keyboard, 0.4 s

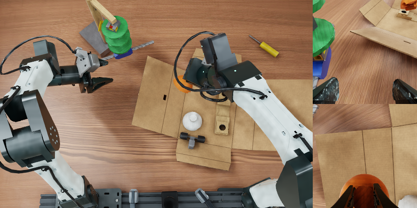R 68 743 339, -39 83 39, 84 50 -23, 22. L -194 765 368, 86 43 27, 30 0 -95, 50. Camera 890, -4 95 32, 100 5 0

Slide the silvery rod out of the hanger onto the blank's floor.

R> d8 f4 s8 i4 e1 l7 x22 L> a18 f16 w36 k1 q3 l5 z20
